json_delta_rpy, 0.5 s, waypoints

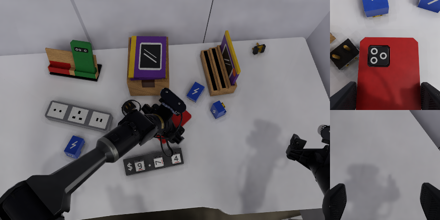R 230 -402 185, 64 -27 -72, -39 -92 0, 79. L 355 -71 61, 34 -37 -87, -75 -66 -1, 65. Camera 100 -34 799, 37 -3 -93, -7 -100 0

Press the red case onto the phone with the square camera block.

{"right": {"position": {"x": -0.2, "y": 0.2, "z": 0.4}, "rotation": {"roll": 0.0, "pitch": -0.1, "yaw": 0.1}, "grip": 0.80}, "left": {"position": {"x": -1.7, "y": 76.9, "z": -26.8}, "rotation": {"roll": -0.6, "pitch": 0.1, "yaw": 20.3}, "grip": 0.53}}
